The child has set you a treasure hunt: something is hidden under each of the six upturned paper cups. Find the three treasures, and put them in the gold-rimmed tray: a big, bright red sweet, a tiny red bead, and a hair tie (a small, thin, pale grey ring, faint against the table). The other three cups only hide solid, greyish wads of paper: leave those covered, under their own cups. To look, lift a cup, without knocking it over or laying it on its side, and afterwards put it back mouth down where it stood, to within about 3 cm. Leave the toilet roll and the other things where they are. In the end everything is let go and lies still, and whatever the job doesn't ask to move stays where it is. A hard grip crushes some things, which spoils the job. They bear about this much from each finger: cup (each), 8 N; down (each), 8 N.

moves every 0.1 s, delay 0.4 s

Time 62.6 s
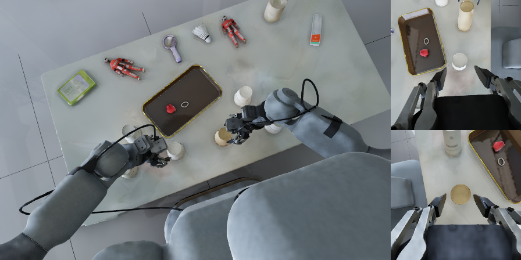C578 R535764305459591492486502599067e639691256 L479758286537591520547500412065e403654201

R521503534
R521503534
R522503534
R522503534
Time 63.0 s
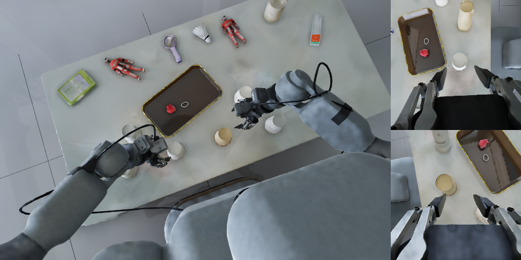C578 R543763318458591493485500599067e640689260 L479758286537591520547500412065e403654201

R520502531e505489520
R513501521e506488517
R512502517
R510502515
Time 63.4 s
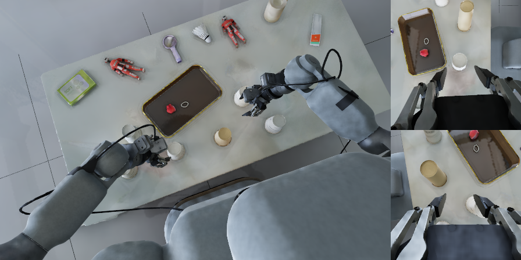C578 R551765330458591494485500599067e640687266 L479758286537591520547500412065e403654201

R510501516
R508500513e504491512
R507500511e505490511
R508501509
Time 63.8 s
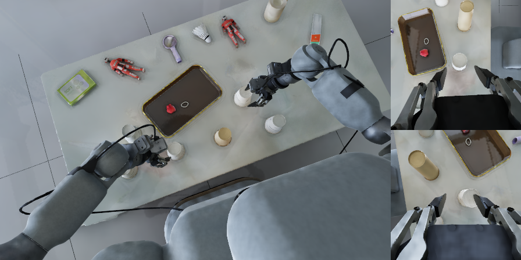C578 R555765338458591494486500599067e641684271 L479758286537591520547500412065e403654201

R505501508
R505500508
R505500508e503492508
R504500507e504491508
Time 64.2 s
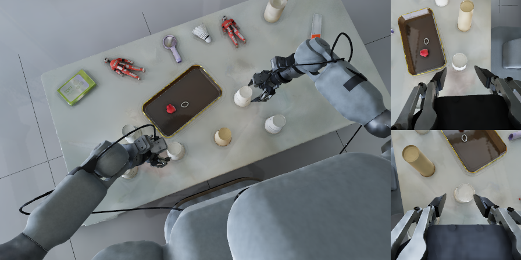C578 R558765342458591494486500599067e642682275 L479758286537591520547500412065e403654201

R504500505
R501500502
hold
hold
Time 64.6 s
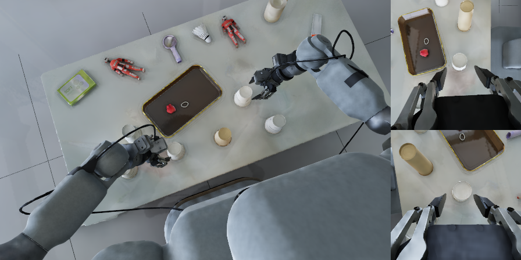C578 R560766344458591494486500599067e642681276 L479758286537591520547500412065e403654201

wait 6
R493510500
R485520501
R484528498500499500495
R489530498500499500495
R496519499499500500495
